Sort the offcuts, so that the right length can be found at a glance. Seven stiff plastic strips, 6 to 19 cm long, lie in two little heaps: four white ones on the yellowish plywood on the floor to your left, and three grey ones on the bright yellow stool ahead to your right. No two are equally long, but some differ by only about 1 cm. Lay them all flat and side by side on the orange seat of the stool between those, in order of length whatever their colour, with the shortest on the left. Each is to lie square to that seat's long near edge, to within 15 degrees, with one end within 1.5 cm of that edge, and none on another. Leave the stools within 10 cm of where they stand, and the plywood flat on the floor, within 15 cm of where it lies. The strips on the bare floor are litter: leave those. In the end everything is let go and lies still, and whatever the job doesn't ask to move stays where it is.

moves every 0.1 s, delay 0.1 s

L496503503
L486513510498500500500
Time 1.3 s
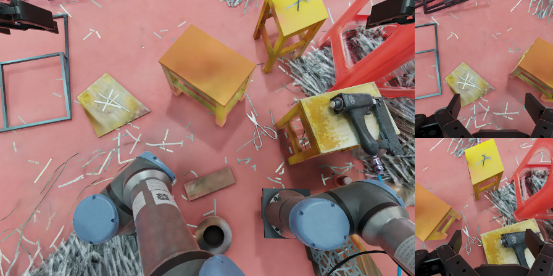C577 R584583325503588548600498497087 L415585328499588548600501501088

L471529520495499499500
L458547530491499499500
L449564536489499498500
L445581540488500499500
L445597538487500499500
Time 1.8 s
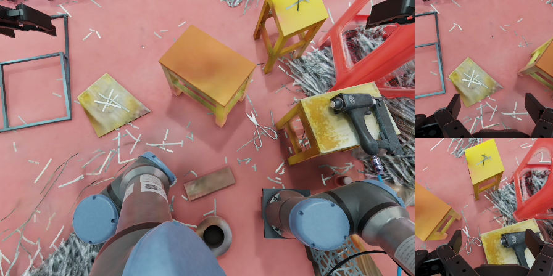C577 R584583325503588548600498497087 L399603340499592539600500502088

L450611534486500499500
L457620527485500499500
L466624519485500499500
L476622510485501499500
L485616501486501499500
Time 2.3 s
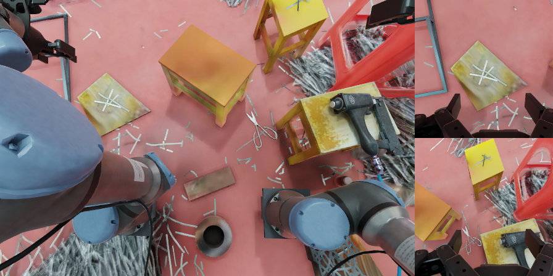C577 R584583325503588548600498497087 L380653354500598518600500502088

L492604494488501499500
L497587490490501500500
L501566490492501500500
L502541493495501500500
L502519497
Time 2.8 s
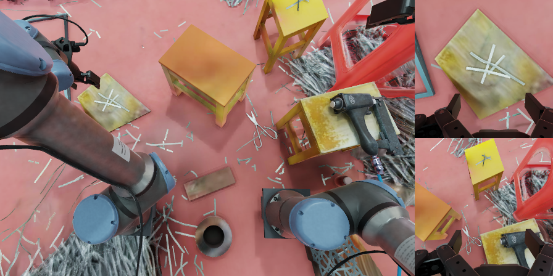C577 R584583325503588548600498497087 L377693351500600501600500500088

L500505499
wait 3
L501502500500498500500
L503506500500495500500
L507512500500489500500
L511519500500485500500
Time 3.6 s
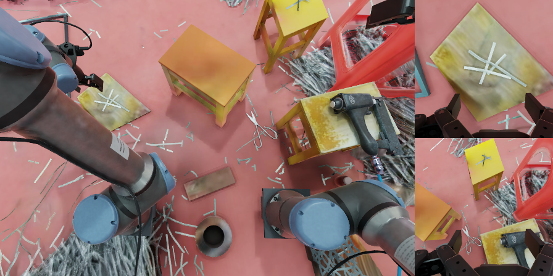C577 R584583325503588548600498497087 L377697351500600500600500504088

L514524499500480500500
L516528498500477500500
L518530497500473500500
L520531497500472500500
L522531496499471500500
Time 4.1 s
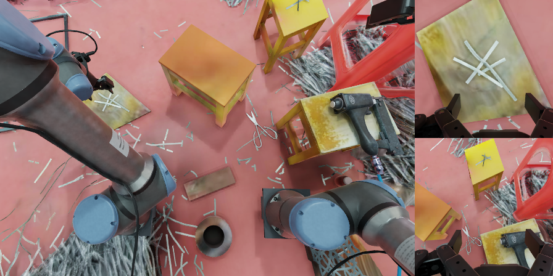C577 R584583325503588548600498497087 L384709350500600500593500537088

L522530495499471500500
L521528494500472500500
L520526493500474500500
L518523493500477500500
L516519494500481500500
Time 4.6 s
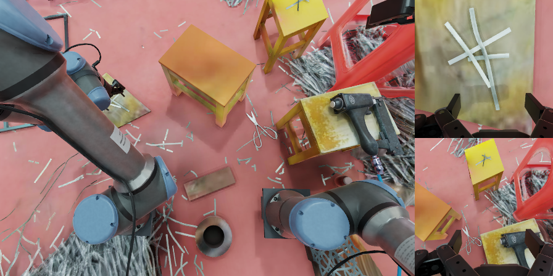C577 R584583325503588548600498497087 L393721347500600500568500573088

L512514495500486500500
L508508497500491500500
L504504499500496500500
hold
hold
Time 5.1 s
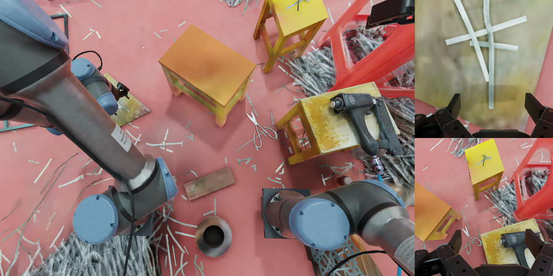C577 R584583325503588548600498497087 L397726345500600500555500584088

hold
hold
L500501500500500500460
L500502500500500500460
L500503500500500500460
L500503500500500500460
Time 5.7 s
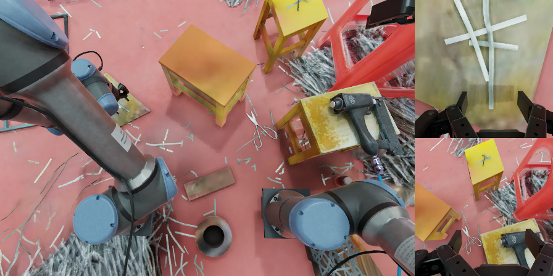C577 R584583325503588548600498497087 L397726345500600500555500584064

L500502500500500500460
L500502500500500500470
L499502500500500500484
L499502501
L499503501
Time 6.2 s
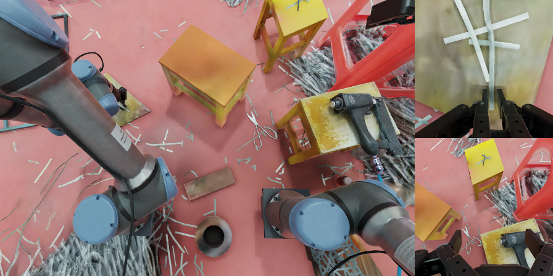C577 R584583325503588548600498497087 L397728345500600500555500584015

L499505501
L500506500
L499506501
L499504501
L499502501
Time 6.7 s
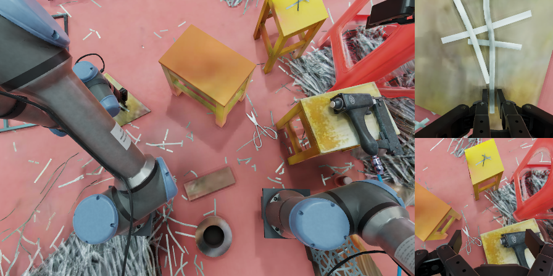C577 R584583325503588548600498497087 L397730345500600500555500584015

hold
hold
L500500500500500500492
L500500500500500500492
L500500500500500500493
hold
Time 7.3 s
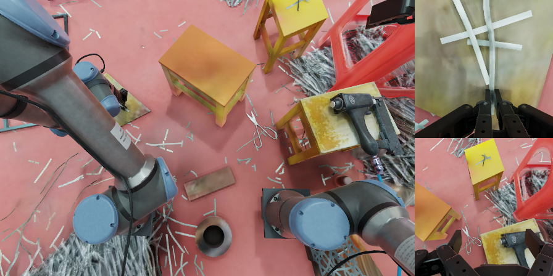C577 R584583325503588548600498497087 L397730345500600500555500584007

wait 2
L500498500
L500496500
L500490500
L500485500
L500484500
L500491500
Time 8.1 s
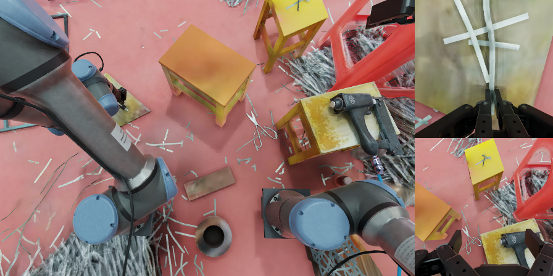C577 R584583325503588548600498497087 L397727345500600500555500584007

L500497500
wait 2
L502495502500502500500
L509482508500506500500
L519463515500513500500
L531443521501519500500
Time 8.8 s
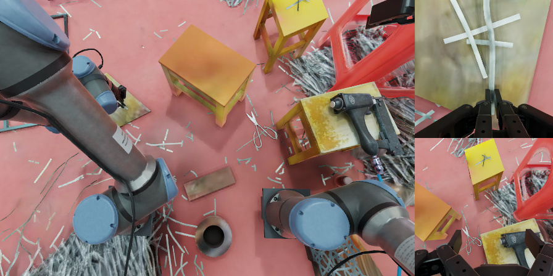C577 R584583325503588548600498497087 L399722346500600499558500581007

L542427521501524500500
L553415517501527500500
L561408509500530500500
L566406498500530500500
L566408487500529500500
